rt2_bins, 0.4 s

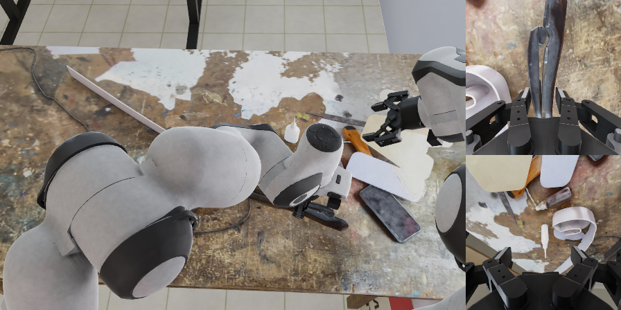R 547 -313 207, 28 58 -77, -94 34 -9, 85. L 356 -138 104, -1 0 -100, -96 28 1, 35. Camera -49 10 1079, 49 3 -87, 4 -100 -1

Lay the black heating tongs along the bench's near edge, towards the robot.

0 128 128 128 128 128 128 0 94 106 88 128 129 155 255
